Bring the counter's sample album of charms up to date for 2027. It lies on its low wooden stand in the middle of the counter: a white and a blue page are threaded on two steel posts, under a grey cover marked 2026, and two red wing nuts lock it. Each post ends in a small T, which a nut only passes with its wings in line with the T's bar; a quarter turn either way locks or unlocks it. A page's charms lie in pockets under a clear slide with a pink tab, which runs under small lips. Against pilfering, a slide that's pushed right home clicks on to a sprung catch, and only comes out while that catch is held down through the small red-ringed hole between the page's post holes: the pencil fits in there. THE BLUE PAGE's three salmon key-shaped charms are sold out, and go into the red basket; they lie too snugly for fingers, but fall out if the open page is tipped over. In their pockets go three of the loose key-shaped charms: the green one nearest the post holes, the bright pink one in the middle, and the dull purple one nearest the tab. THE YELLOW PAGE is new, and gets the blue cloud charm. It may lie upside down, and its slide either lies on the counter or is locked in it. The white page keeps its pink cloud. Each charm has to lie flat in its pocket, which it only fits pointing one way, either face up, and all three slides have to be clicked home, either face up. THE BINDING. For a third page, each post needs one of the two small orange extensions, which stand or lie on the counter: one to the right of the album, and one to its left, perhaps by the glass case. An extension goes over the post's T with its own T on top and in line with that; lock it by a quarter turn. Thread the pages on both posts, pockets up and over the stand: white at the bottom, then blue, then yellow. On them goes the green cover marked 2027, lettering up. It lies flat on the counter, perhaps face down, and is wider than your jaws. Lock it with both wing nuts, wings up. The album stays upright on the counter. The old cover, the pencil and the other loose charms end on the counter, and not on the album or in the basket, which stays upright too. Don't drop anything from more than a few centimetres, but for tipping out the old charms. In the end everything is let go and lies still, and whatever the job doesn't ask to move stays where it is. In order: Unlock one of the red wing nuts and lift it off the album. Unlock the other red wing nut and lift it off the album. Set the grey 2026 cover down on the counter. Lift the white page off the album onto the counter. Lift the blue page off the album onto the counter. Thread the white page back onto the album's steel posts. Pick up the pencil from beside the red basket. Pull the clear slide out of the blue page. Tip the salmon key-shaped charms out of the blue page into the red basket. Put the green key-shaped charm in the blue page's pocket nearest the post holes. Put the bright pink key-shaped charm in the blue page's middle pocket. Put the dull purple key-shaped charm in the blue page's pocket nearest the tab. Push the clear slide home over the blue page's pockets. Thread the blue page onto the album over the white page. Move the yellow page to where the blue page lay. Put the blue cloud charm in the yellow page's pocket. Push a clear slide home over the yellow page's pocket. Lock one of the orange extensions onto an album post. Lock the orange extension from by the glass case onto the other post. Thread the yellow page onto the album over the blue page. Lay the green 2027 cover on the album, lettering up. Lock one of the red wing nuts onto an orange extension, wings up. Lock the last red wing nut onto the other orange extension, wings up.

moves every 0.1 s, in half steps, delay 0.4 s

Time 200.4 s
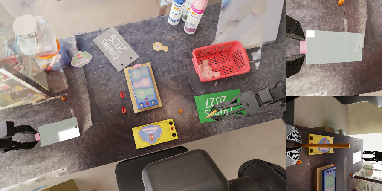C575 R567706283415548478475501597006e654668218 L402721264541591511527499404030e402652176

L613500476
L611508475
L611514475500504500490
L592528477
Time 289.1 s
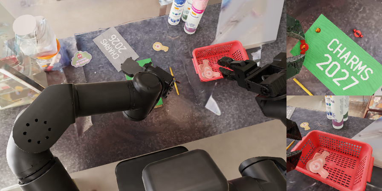C575 R579701334465577554542564436023e650678233 L515714301500600500554500584033e450613263

L504500499500462500490
L504500499500460500490
L504500499500460498490
L504500499499460498490
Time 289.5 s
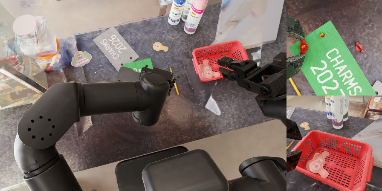C575 R579701334465577554542564436023e650678233 L515714301500600500527500596033e452616265

L504500499499460498490e518520511
L506500499499468498490e519504507
L504498501498474500490
L502500499500486500490
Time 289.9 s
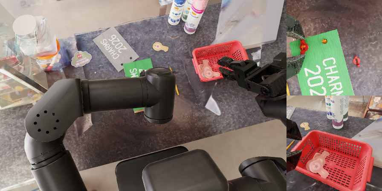C575 R579701334465577554542564436023e650678233 L515714301499600500498500600033e455622268

L504500499
Le502492499
Le502490499
hold
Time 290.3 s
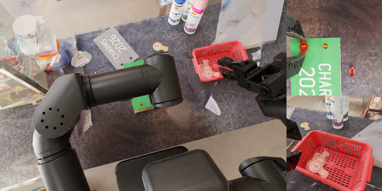C575 R579701334465577554542564436023e650678233 L515714301500600500476500597033e458625270

hold
L500500498498500500514
L500500498498500500509
L500498500500500500507
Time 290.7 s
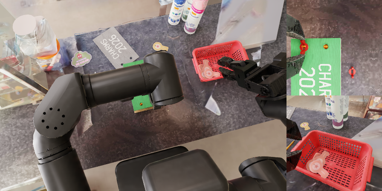C575 R579701334465577554542564436023e650678233 L515714301500600500475500597033e458625270

hold
hold
hold
hold
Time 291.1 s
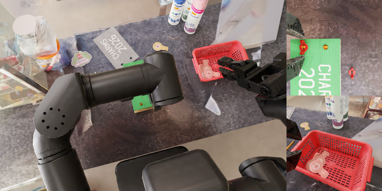C575 R579701334465577554542564436023e650678233 L515714301500600499475501597041e458624270

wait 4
L502476500
L500452500
L492452506e501440478
L486464509e498438475
L450486519
L430504524
L403510528e442476469
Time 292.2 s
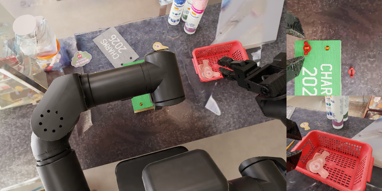C575 R579701334465577554542564436023e650678233 L516709301501600499476501597041e458620268

L387506532e436472460
L387514534
L408526525
L435554513
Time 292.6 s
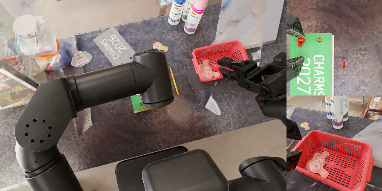C575 R579701334465577554542564436023e650678233 L506706305501600500476501597041e452613264

L451574509
L469568499
L480550497
L492526500
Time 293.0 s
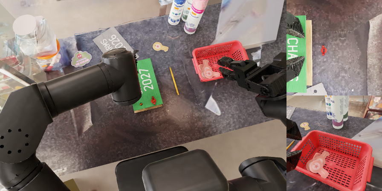C575 R579701334465577554542564436023e650678233 L486710312500600501476499597041e442612259

L494510499
hold
hold
hold
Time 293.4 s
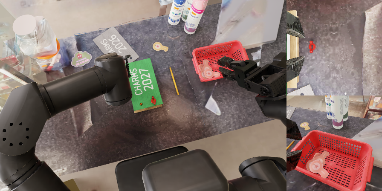C575 R579701334465577554542564436023e650678233 L481721313500600500476500597041e438618260

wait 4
L502522499
L502544499502500500500
L503548495
L504542493
L503534495
L501528496
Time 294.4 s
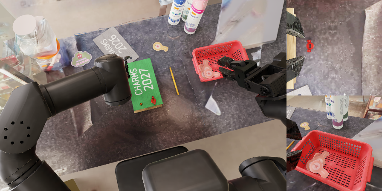C575 R579701334465577554542564436023e650678233 L480724313500600501475499597041e438619260

L502516499
L502506500
hold
hold
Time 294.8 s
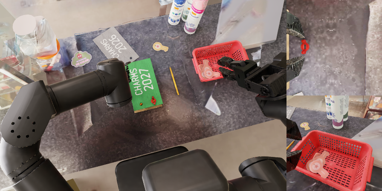C575 R579701334465577554542564436023e650678233 L481732312500600501475499597041e438624262

hold
L500500500500498500481
L500500500500498500481
L500500498500500500486
L502500500500500500490
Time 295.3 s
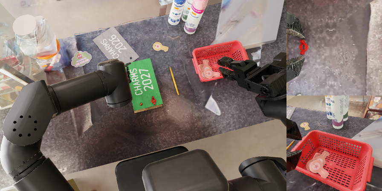C575 R579701334465577554542564436023e650678233 L481733312500600500475499597041e438625262

L502500499500500500490
L502500499500500500490
hold
hold
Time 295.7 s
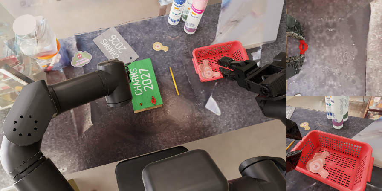C575 R579701334465577554542564436023e650678233 L481733312500600501475499597033e438625262

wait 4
L500472500
L500446500
L503414503502492500490
L506400499502484500490
L519400498504464499490
L526410496504446499490
L537440492502436499490e549458504
L539468491500430498490e559434494
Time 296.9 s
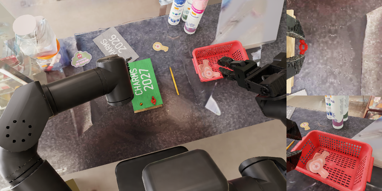C575 R579701334465577554542564436023e650678233 L481721311499600499471500596033e439619261

L526482494503418503490e562424482
L524482495505408505490e554424474
L522488495504400507490e544432470
L520494493502394507490e532440469
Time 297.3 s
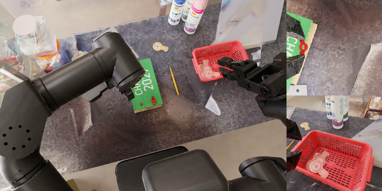C575 R579701334465577554542564436023e650678233 L488708307501600499440502580033e444613260

L518500486500394508490e518450467
L513506481498400508490e508460469
L509502480499424506490
L509496482499450504490
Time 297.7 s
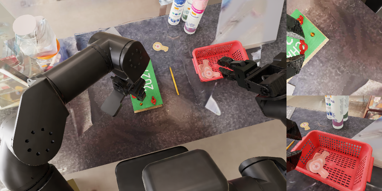C575 R579701334465577554542564436023e650678233 L497706304503600500410503544033e451603257

L506502493501472502490e480506497
L499514498501488502490e465526510
L505512495
L502504499
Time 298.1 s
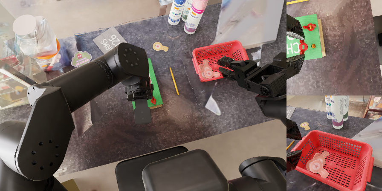C575 R579701334465577554542564436023e650678233 L502706300501600499401501484033e453596252

L499500504
L499500504
L499498504
L499498504
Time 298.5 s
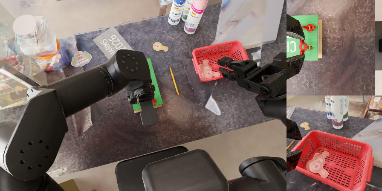C575 R579701334465577554542564436023e650678233 L502708299500600499403499475033e450597252

L499498504
L499498504
L499498504
L497500503
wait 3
L499510496500496500490
L500520490500494500490
L501522486
L500518490e474528512
L499512496e473528510
L508506494
L503500497
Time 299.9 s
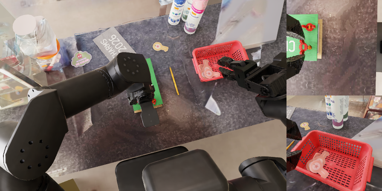C575 R579701334465577554542564436023e650678233 L502710299500600500404500473033e450598253

hold
L501504496
L503508495
L503512495
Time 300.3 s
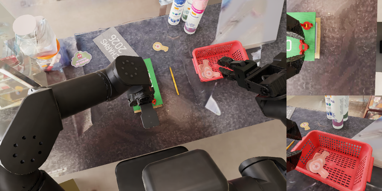C575 R579701334465577554542564436023e650678233 L502712298500600500404500472033e447601254

L501514496e483524510
L501516496e479530511
L501520496
L501518496
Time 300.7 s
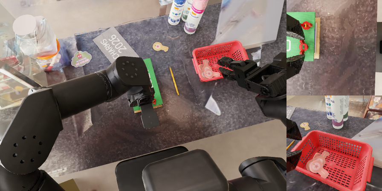C575 R579701334465577554542564436023e650678233 L502713298500600500404500472033e446601254

L500512492
L500512492
L500512492
L500510490
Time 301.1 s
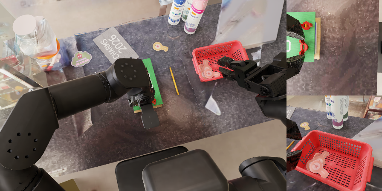C575 R579701334465577554542564436023e650678233 L502714298499600501404500472034e444604255

L500510490
L500510490
L500510490
L500510490
L500510490
L500510490
L500510490
L500510490
L499502494
L499492498500500500490
L498486500508500502490
L500484502516500504490e487488485
L502486499525502508490e492482482
L503490495531502509490
